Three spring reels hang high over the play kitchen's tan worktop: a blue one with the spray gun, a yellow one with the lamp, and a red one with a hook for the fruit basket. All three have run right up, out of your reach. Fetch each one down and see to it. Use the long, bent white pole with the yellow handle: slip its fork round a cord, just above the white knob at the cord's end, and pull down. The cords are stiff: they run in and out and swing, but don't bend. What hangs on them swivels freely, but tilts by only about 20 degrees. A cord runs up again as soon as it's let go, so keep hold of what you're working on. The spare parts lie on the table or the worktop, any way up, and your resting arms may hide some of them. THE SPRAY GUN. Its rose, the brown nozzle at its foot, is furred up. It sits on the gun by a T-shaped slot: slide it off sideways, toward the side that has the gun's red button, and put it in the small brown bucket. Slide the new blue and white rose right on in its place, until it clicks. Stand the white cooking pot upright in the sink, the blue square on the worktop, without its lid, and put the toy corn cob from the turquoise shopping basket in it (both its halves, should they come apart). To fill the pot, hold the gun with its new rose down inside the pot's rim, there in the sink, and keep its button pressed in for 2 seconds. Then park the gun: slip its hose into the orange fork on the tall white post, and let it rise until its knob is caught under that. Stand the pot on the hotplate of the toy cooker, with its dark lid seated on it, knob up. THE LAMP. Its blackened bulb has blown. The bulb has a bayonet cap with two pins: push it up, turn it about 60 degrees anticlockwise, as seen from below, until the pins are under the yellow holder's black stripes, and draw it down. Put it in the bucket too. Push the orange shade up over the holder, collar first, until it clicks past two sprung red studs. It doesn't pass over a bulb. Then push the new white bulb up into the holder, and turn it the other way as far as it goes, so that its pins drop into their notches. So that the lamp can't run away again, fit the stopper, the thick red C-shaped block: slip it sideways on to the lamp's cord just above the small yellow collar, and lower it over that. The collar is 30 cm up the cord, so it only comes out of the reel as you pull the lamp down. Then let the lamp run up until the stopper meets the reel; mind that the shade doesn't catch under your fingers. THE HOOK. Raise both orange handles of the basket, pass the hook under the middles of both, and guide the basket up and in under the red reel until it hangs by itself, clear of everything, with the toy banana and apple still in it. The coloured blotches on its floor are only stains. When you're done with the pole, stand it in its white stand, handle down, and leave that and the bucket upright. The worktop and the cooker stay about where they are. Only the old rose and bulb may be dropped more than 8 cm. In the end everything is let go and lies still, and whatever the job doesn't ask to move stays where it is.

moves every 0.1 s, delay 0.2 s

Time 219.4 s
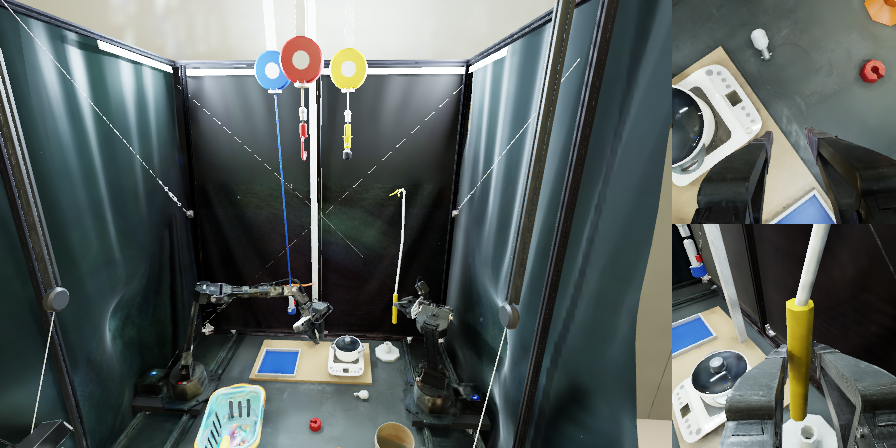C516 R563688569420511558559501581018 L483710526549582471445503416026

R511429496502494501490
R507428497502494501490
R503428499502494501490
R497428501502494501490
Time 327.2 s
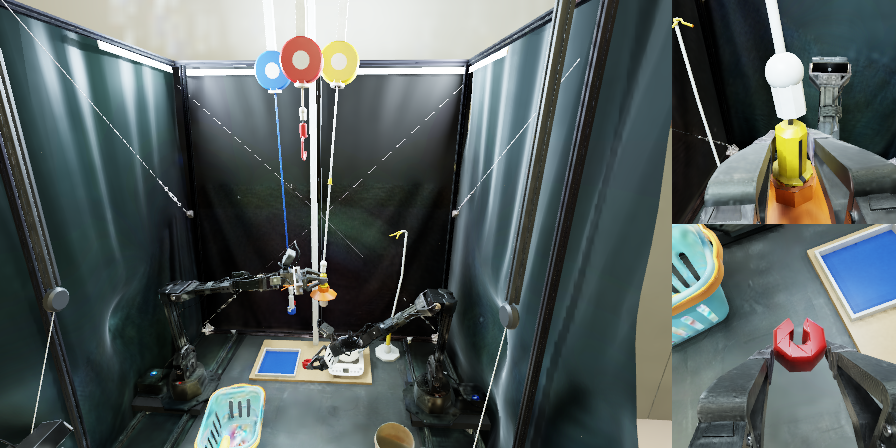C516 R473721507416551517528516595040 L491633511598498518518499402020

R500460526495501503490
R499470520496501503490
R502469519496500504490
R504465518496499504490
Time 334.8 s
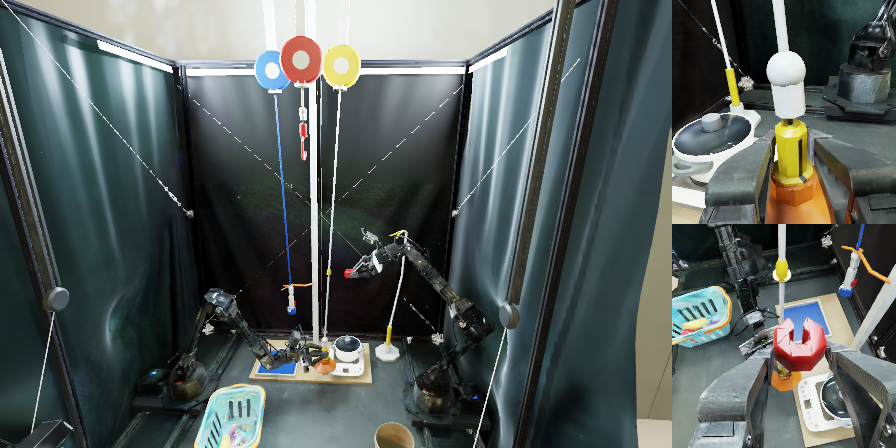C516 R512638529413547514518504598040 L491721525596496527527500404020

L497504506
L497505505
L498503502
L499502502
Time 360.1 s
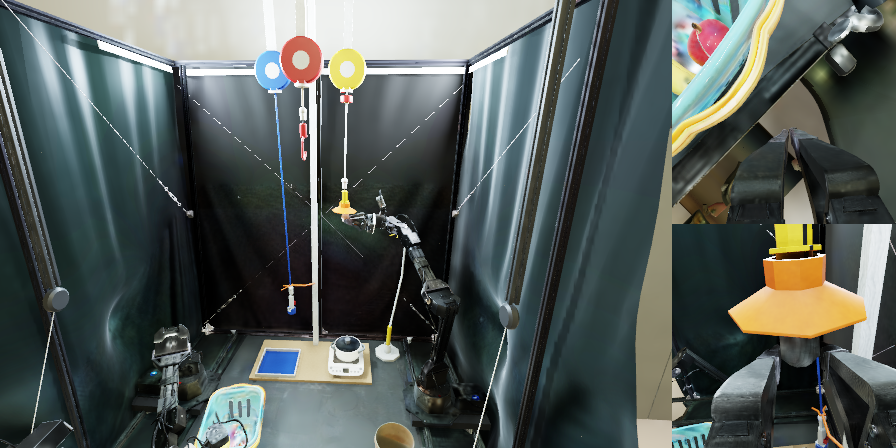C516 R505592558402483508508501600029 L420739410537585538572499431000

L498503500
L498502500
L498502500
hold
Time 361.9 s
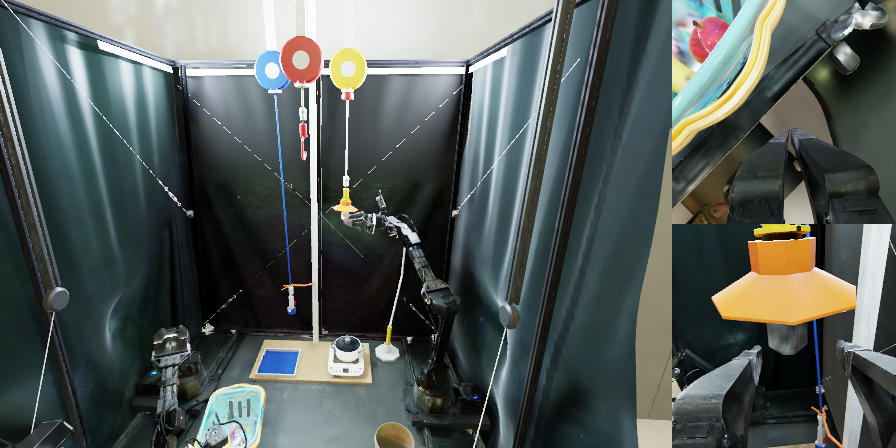C516 R505592558402483508508501600059 L420740411537585538572500431000

hold
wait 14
R514504500 L499508513
R527508500 L497515525
R528505500 L499511522
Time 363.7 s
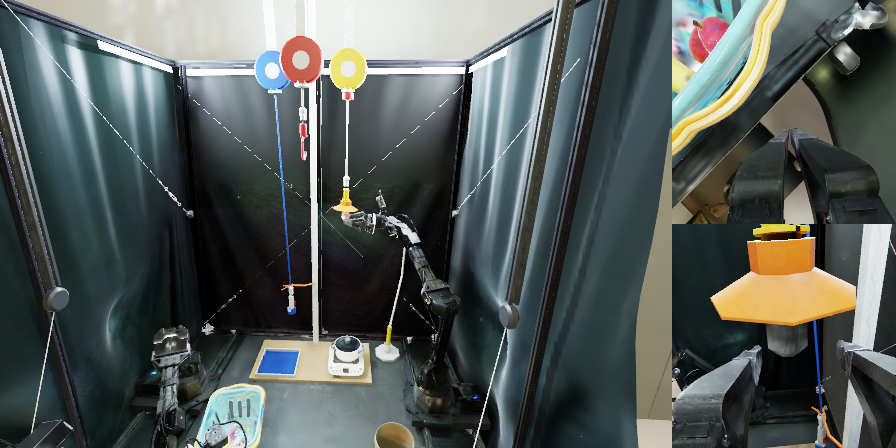C516 R505592558402483508507501600059 L419741411536585539572501431000

R531505498 L500500522
R534507496 L501496525
R527505497 L503494519
R530505497 L504482513
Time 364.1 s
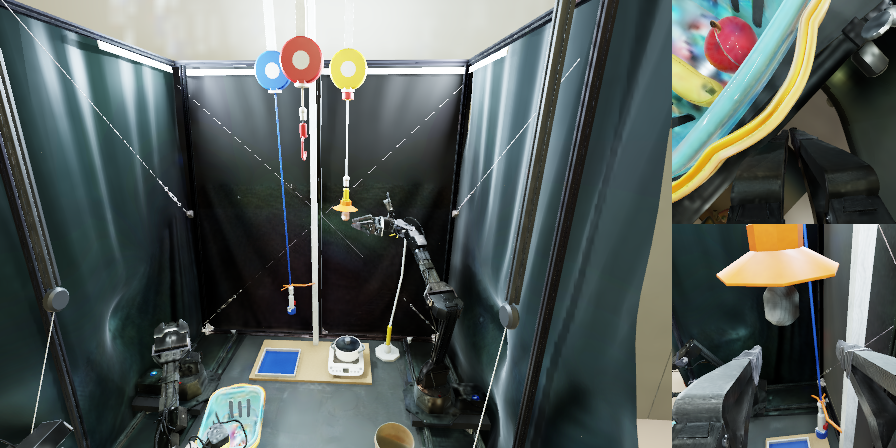C516 R514596558402483508507502600059 L417746418536585539571502430000

R533508496 L505471509
R527505498 L506474508
R514501499 L505469508
R503499498 L506462508
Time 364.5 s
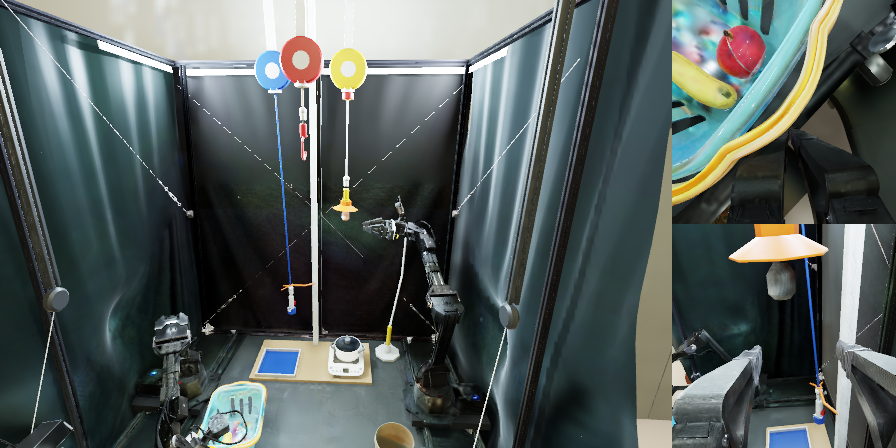C516 R525598557402483508508502600059 L416742422537584539571502430000

R501499497 L505454512
R500499497 L505453515498498499500
R500499498 L503456520
L502457523
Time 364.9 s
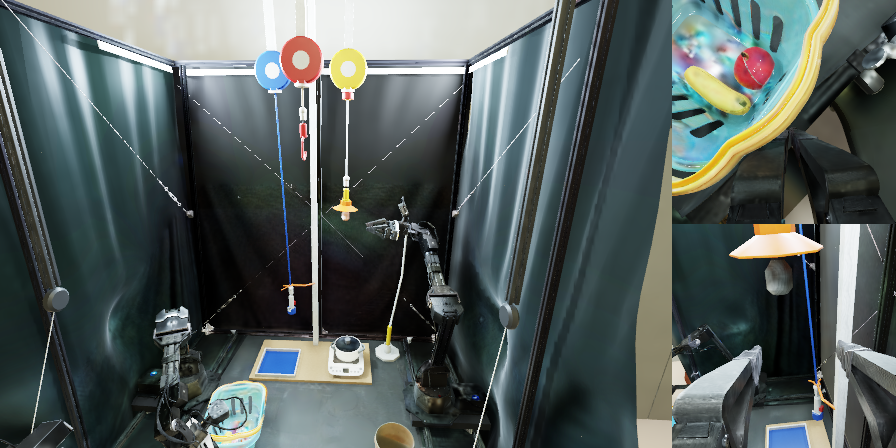C516 R527599557402483508508502600059 L416731425536584540571502430000

L501462529
L500467534
L500473536
L500479535
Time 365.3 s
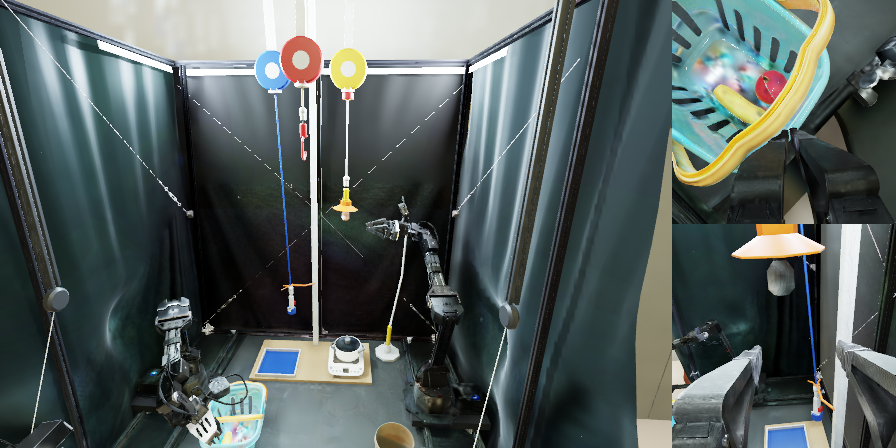C516 R527598557402483508508501600059 L416718432537585539572501430000

L500484528
L500489525
L501493522
L501495520
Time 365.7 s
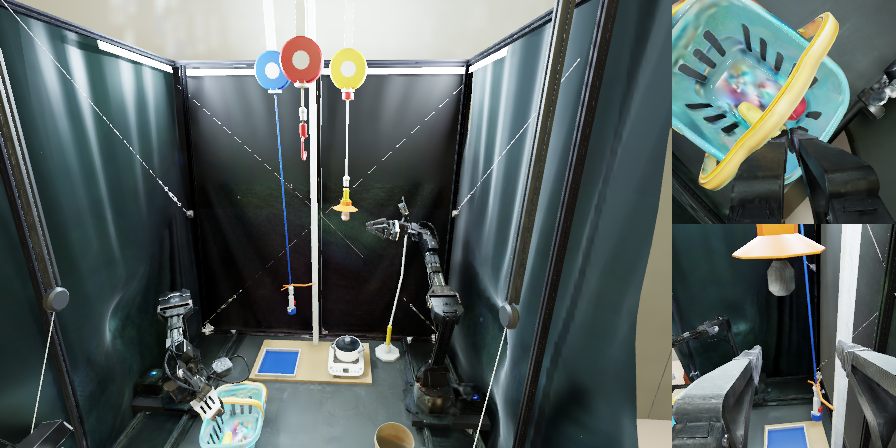C516 R527598557402483508508501600059 L415711442537585538572500431000

L501496516
L502496512
L503497510
L503498511
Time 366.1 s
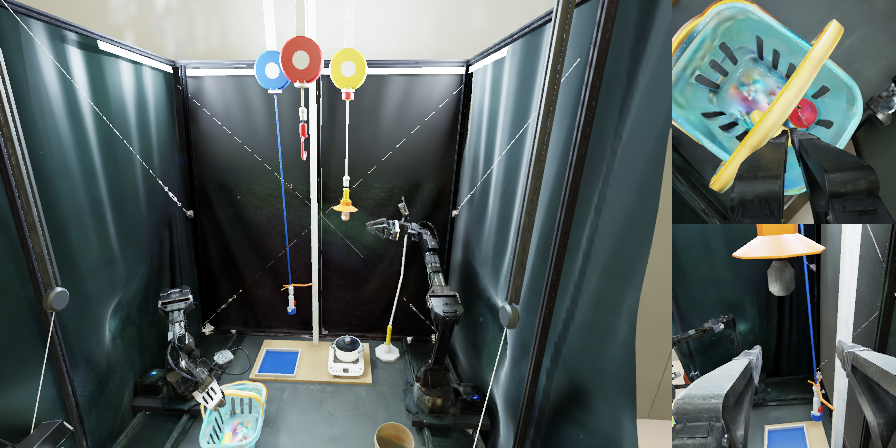C516 R527598557402483508508501600059 L414709447536585539572500431000

L503498512
L503499512
L503498511
L503499507
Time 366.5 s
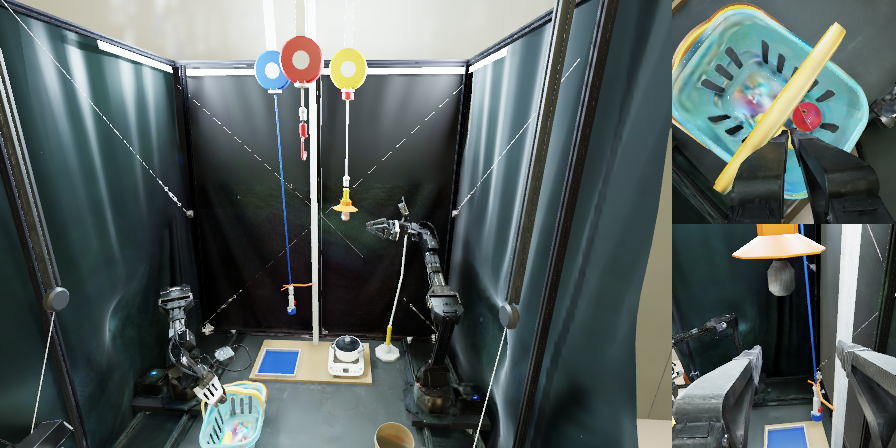C516 R527598557402483508508501600059 L414708450536585539572500431000

L503500505
L503500504
L503500503
L504500503
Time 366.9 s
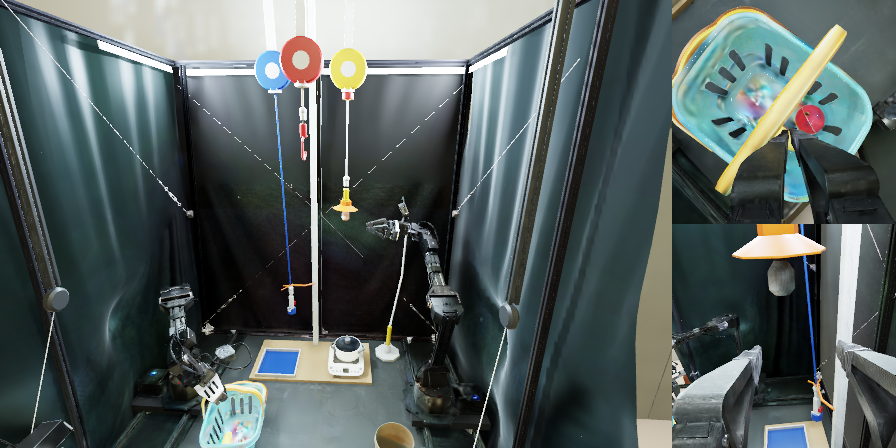C516 R527598557402483508508501600059 L414708452536585539572500431000

L504500503
L503500502
L502500502
hold
hold
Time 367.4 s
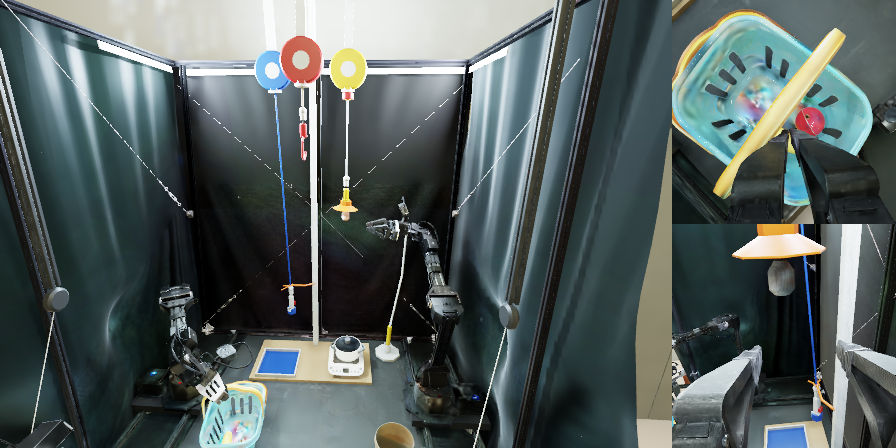C516 R527598557402483508508501600059 L415708452536585539573500431000

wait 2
R515497500500504500488 L501500492
R530494499499508499488 L502500484
R541492500498512498493 L504500477
R529496501498508498500 L502500480
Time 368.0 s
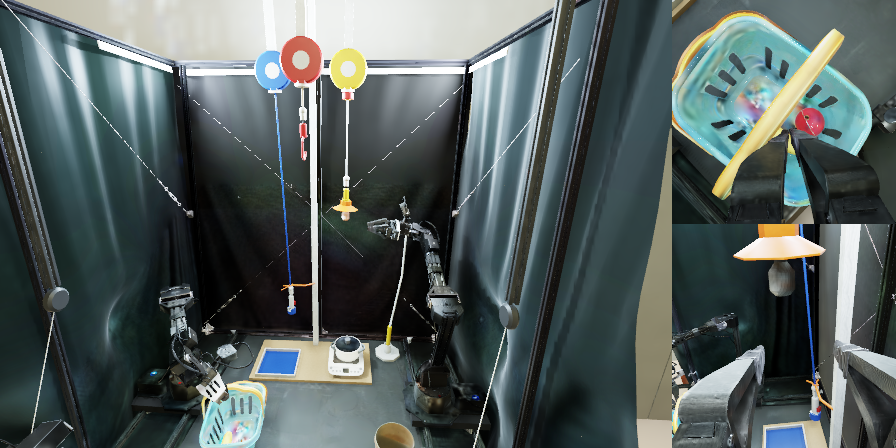C516 R529598556402483510510501599052 L415708452536585539573501431000

R523510500499508499500 L501500478
R522522497499509499500 L500500475
R527531499498512498500 L501500472
R520524501497508499500 L500500478
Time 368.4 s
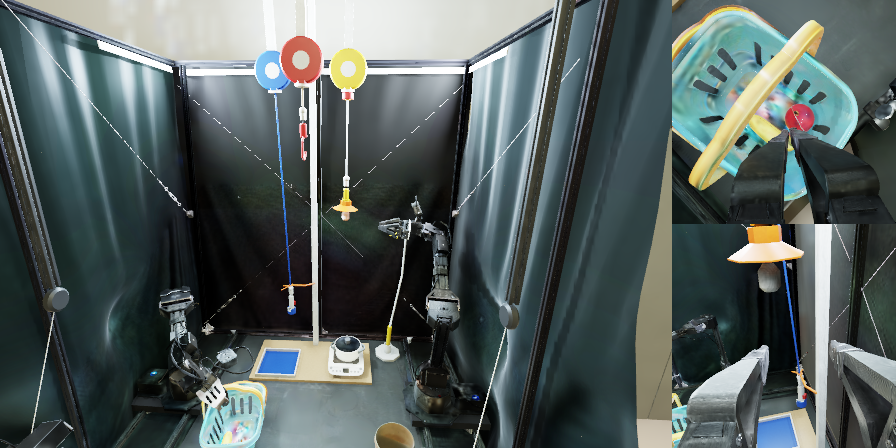C516 R540598556404485522522502598048 L417708446536584540573501431000

R514528502497508499500 L499490482499505500500
R511536503497509499500 L499479483499510499500
R513542503497511498500 L500473482499514499500
R510533504497509499500 L499478485499511499500
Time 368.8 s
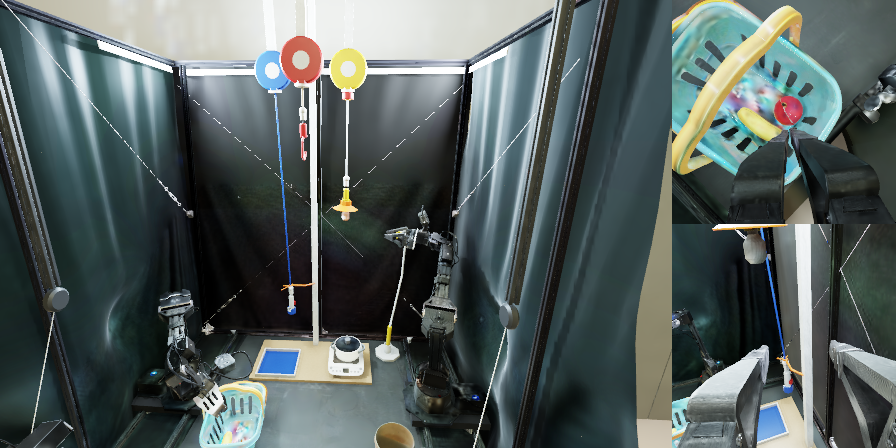C516 R546607554407487533533502594048 L417707441537584539571501430000

R508534504497509499500 L498476493498511498500
R507539505497510499500 L498472499498513498500
R508544505496512499500 L498467501498515498500
R507534505496509499500 L497475499498511498500
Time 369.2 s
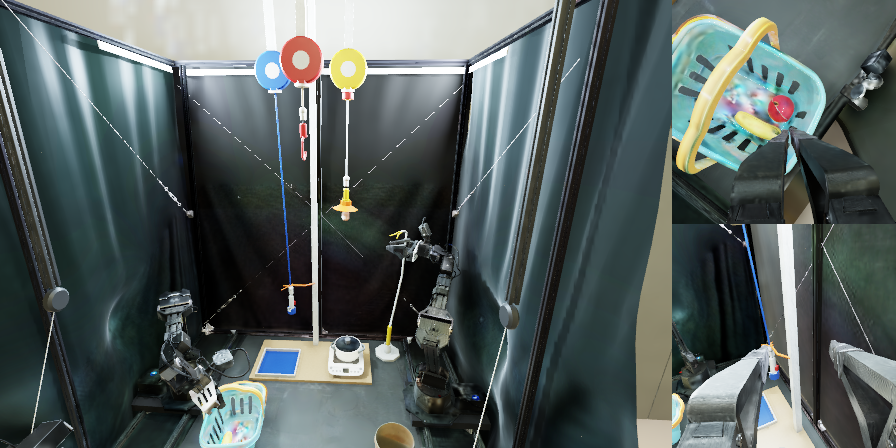C516 R549618553411489544544502590048 L418700439542584534560502420000

R506535505496509499500 L496479505498511498500
R506540505497510499500 L495481512498513498500
R505545505497512499500 L495482519498515498500
R505535505497509500500 L496487515499511499500
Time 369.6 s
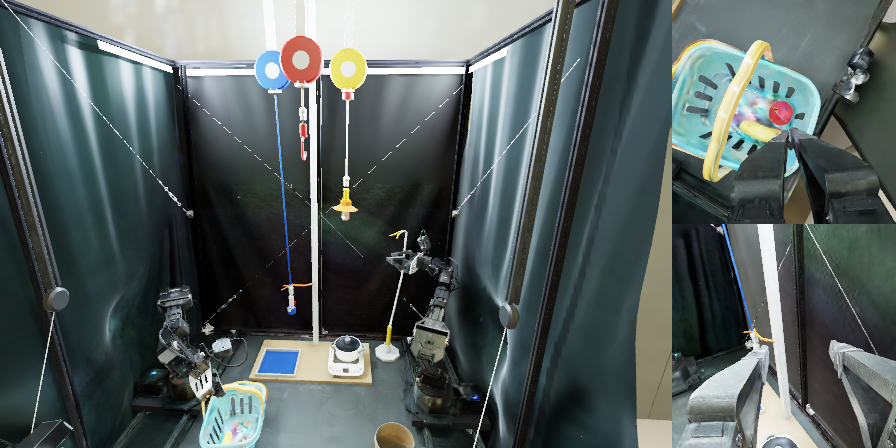C516 R550630553416492554554503584048 L417692441548584527548500413000

R504535505496509500500 L497492517499510499500
R502539504496509500500 L497496522500511499500
R501545504496510499500 L497496527499513498500
R501535504497507499500 L498497519499510499500
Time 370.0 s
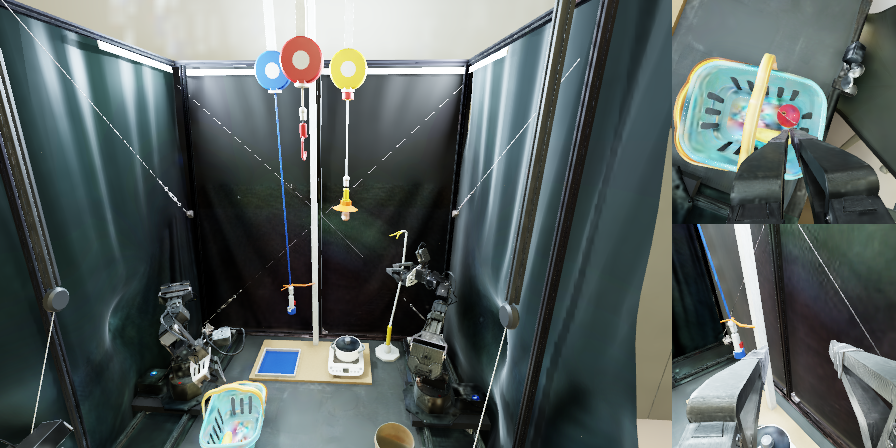C516 R552642553424493565565503576048 L416688448552584518534499406000

R501536503497508499500 L498500520499511499500
R501540504496509499500 L496504524500513500500
R500544503496510499500 L496503527500514499500
R499545503496510499500 L496506531499516499500
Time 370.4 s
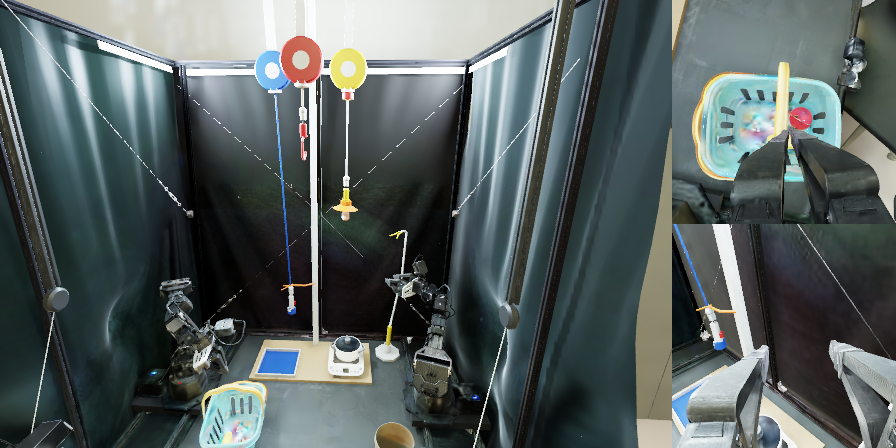C516 R553654554432495573573502568048 L415686457555583510520498402000

R500544503496510499500 L495509534499518499500
R499534503497507499500 L497508526499514499500
R500532504497507498500 L497511526499514499500
R500533505497508498500 L496515527500517500500
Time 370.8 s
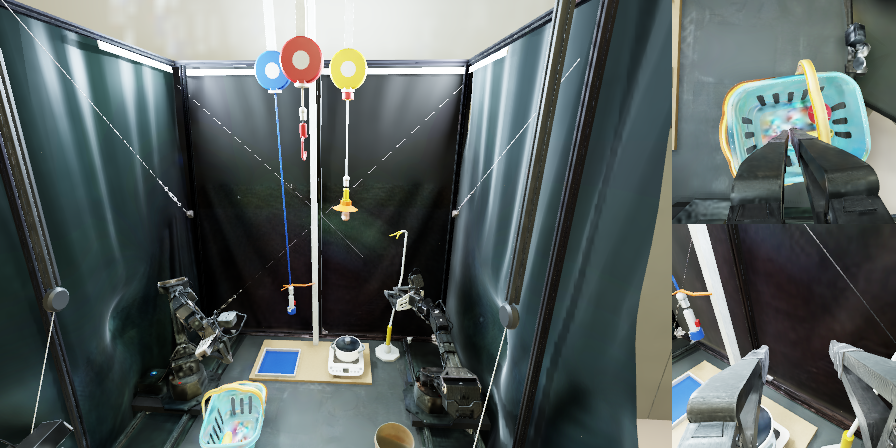C516 R553667553441497581581503559048 L414687469558582498500498400000

R498526503497505498500 L498512520499511500500
R497526502498505498500 L498512519498510500500
R501530504498508497500 L497515518499514500500
R498537502497508497500 L499516523498513500500
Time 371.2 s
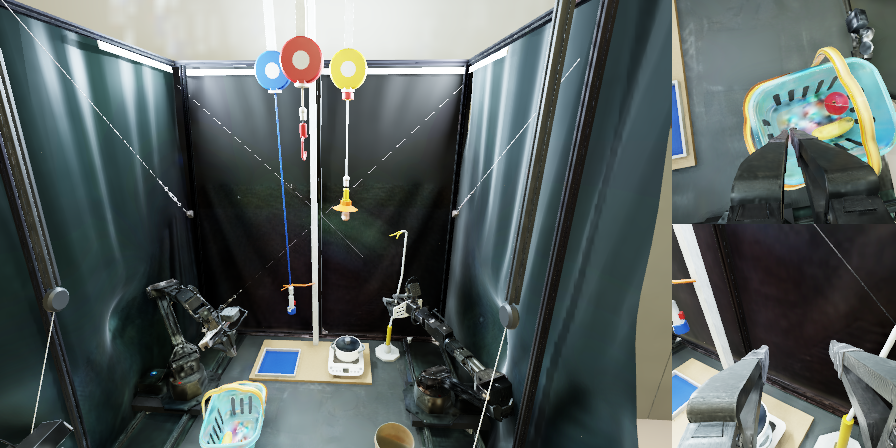C516 R553675554448498585585503552048 L413691480558581489483498401000

R496542501496508497500 L499516521497511500500
R498546504497511496500 L499516517497511501500
R499545504499512495500 L500516514497511501500
R498531502501507495500 L501512507496506501500
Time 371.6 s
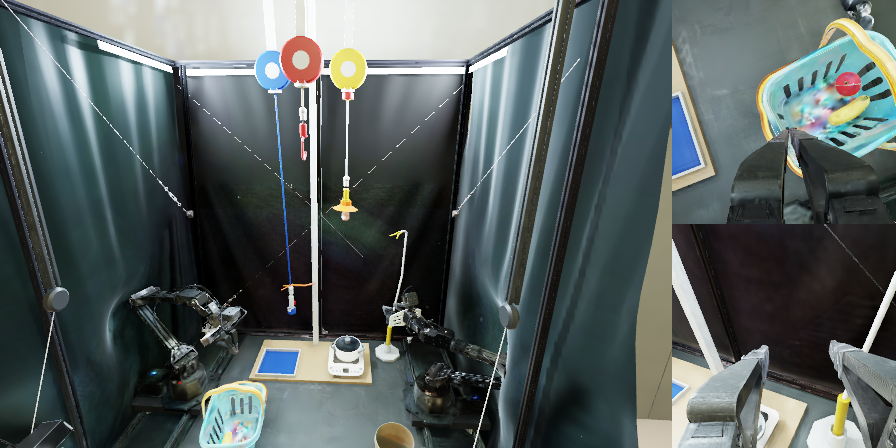C516 R553687555457501591590506542048 L412695489556580480466500406000

R499529502501507495500 L501512506496506501500
R500535503501509495500 L500513506497509501500
R497536501501508494500 L501513509497507501500
R497536502502508494500 L501516510496507502500
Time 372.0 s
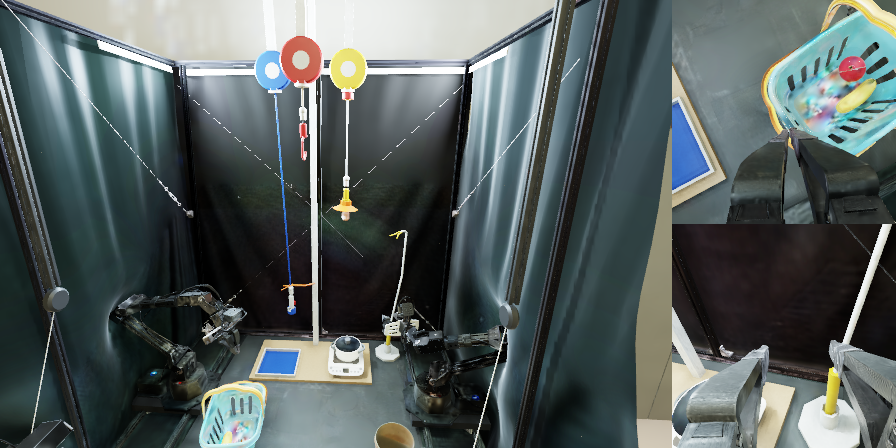C516 R554699556469504595595506530048 L411700494554580473455500411000

R499538503501509495500 L502519510496510501500
R499533502501507494500 L502517509496509502500
R500533503501507494500 L502520510495509501500
R502537505500508495500 L501524510495512501500
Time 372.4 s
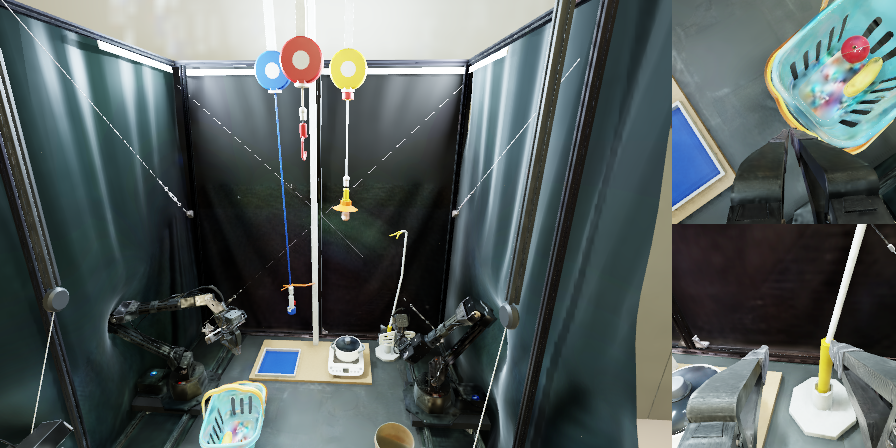C516 R554712557482506598598504518048 L410705499550580468445501416000

R502533505500507496500 L502523510495510501500
R506532508500507496500 L502524507495510501500
R510533512500509496500 L502527504495513500500
R513536515500511496500 L502529505495513500500
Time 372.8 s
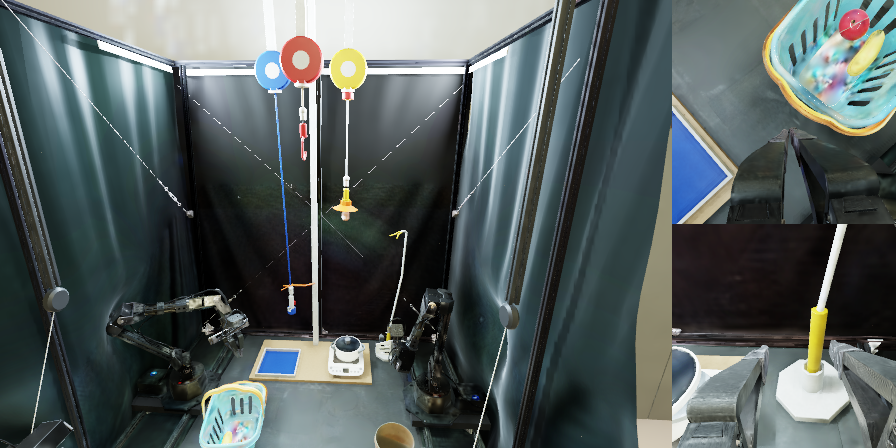C516 R555725559492508599600500508048 L410712504545580461434501425000

R509524510500507497500 L503520503495508501500
R504511504 L503523500496509500500
R500503501 L503527498496512499500
L503529499496512500500
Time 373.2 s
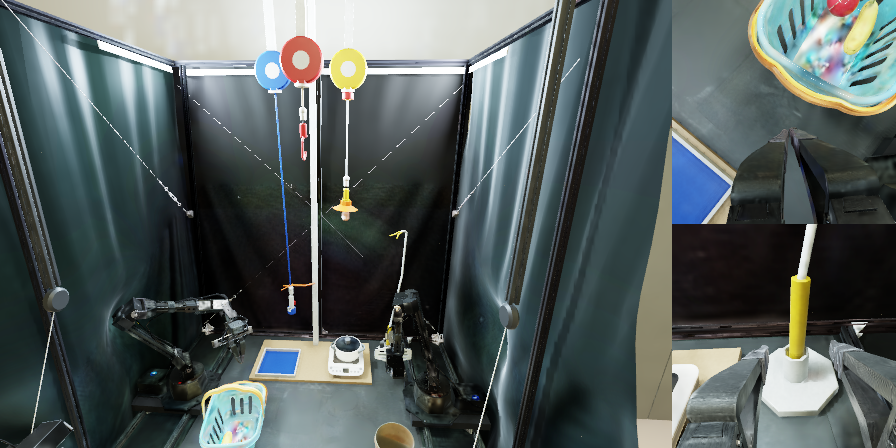C516 R559735563504509600600497497048 L409721507538580454423500436000

L503519499496506501500
L504515496496505500500
L504515495496505500500
L504516494496505500500
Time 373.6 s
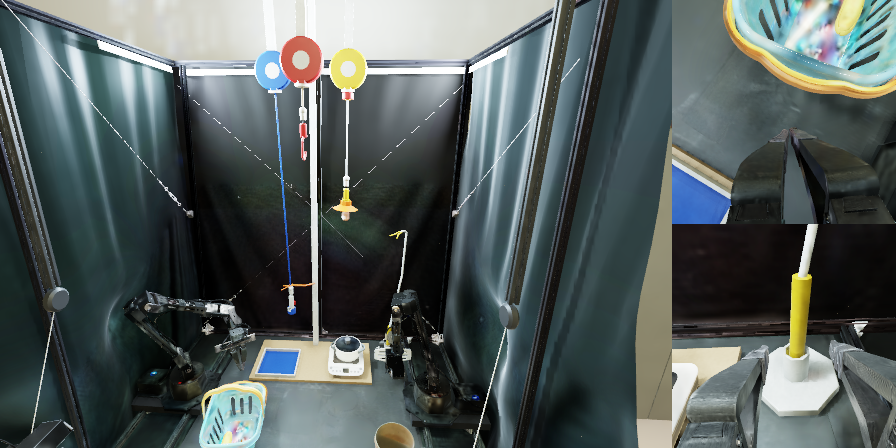C516 R559735563503509600600497497048 L409729507532579448415500448000

L503513494497505500500
L503511494497504500500
R502500499 L503510493497504500500
L503509492497504500500
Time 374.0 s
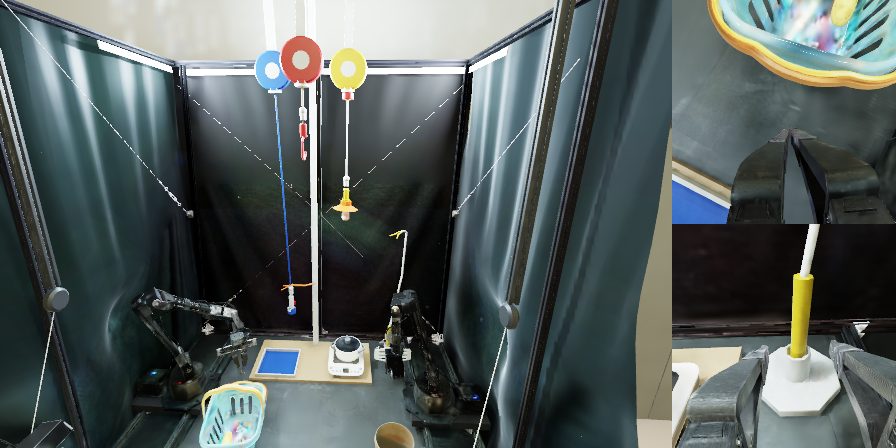C516 R559735563503509600600497497048 L409734507529579446412500453000

L503509492497504500500
L503508493497503500500
L503505494497502501500
L503503494497501501500
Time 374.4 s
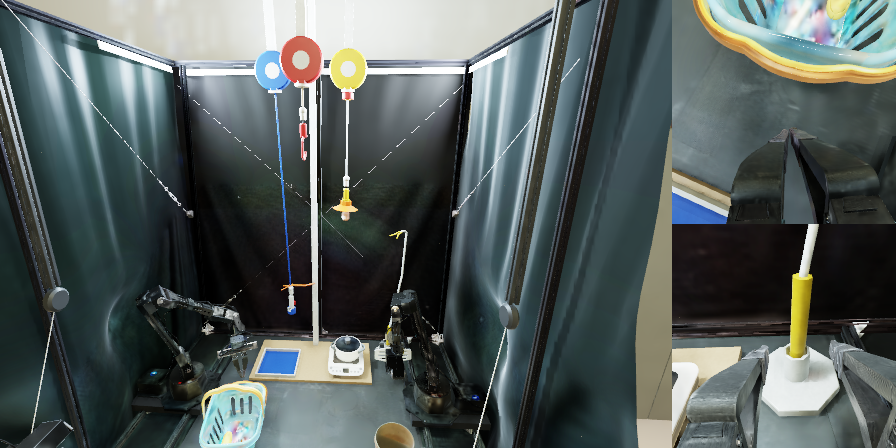C516 R559735563503509600600497497048 L409737506526579445409501458000

L503501494497500501500
L503500495497500500500
L503500495
L503500495
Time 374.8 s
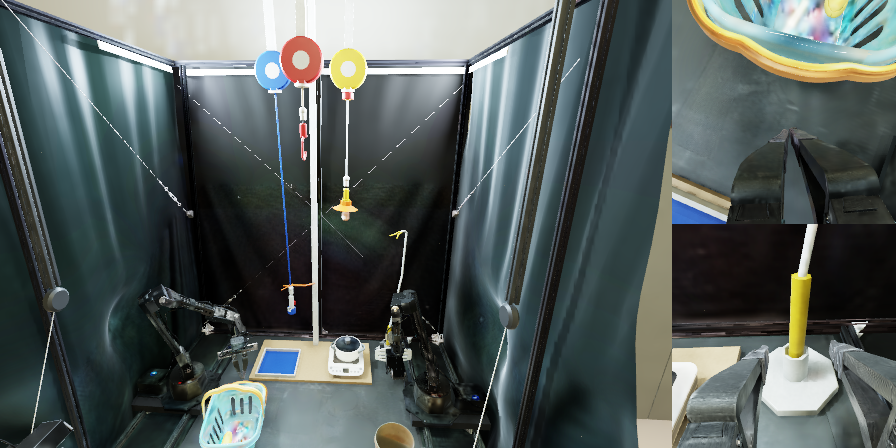C516 R559735563503509600600497497048 L409738506525579444409500459000

L502500496
L501500497
hold
hold
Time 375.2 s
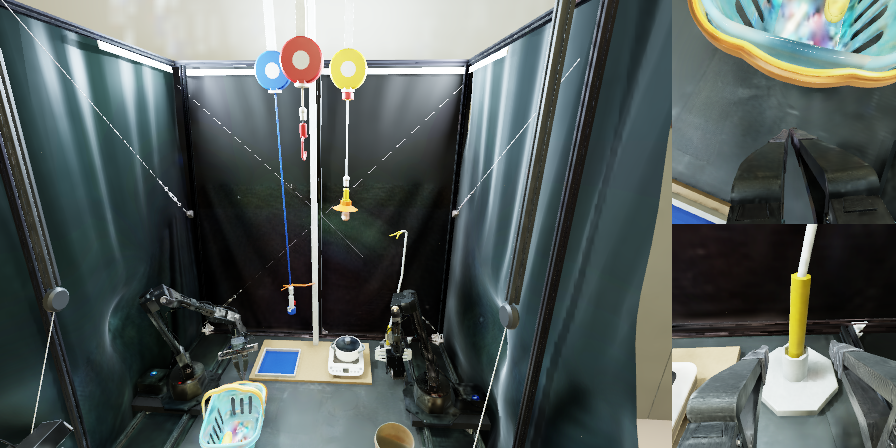C516 R559735563503509600600497497048 L410738505525578443409499459000

hold
hold
L504510489
L508519478
L507516482
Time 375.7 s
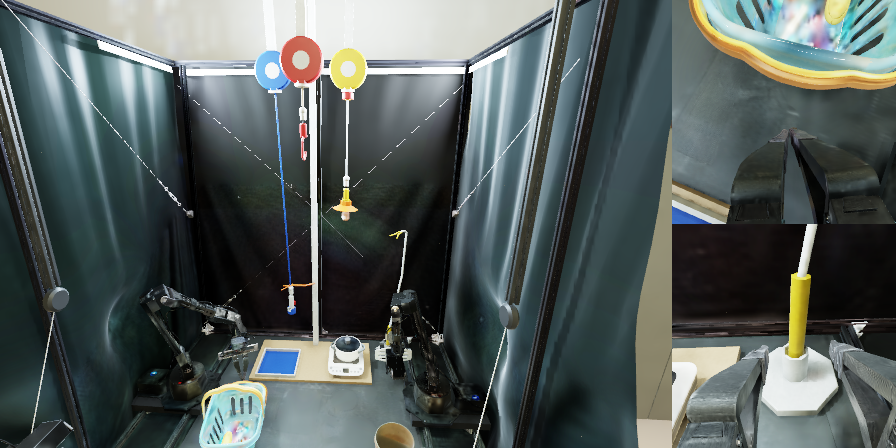C516 R559735563503509600600497497048 L410738504526577442409499458000

L504508482
L503503480
L502488483
L501474490
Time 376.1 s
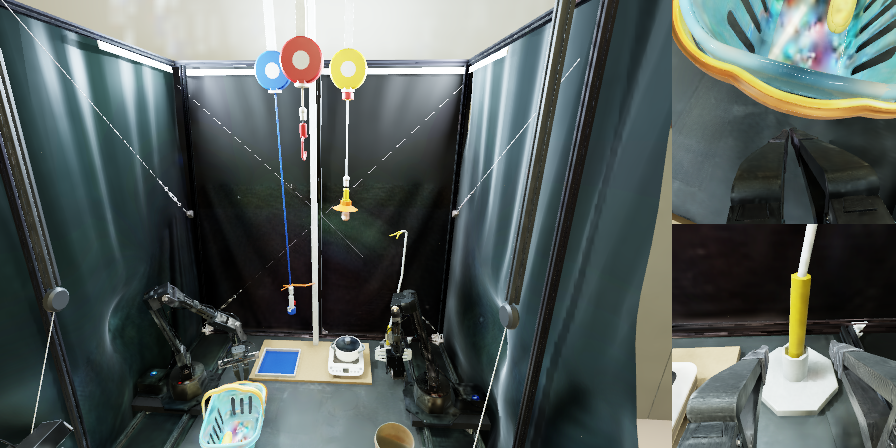C516 R559735563503509600600497497048 L412743498525578442409499459000

L501463494
L503459493
L504459488
L505460484
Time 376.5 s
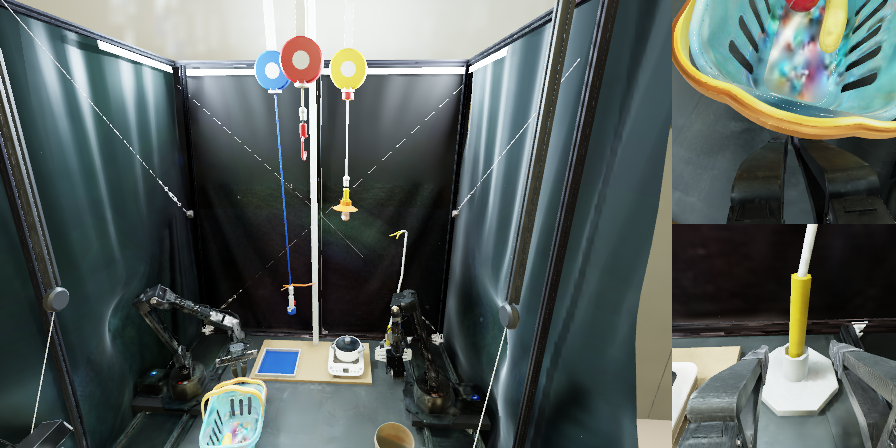C516 R559735563503509600600497497048 L412735493525578442409498458000

L506463479
L507465476
L508470473
L508475473
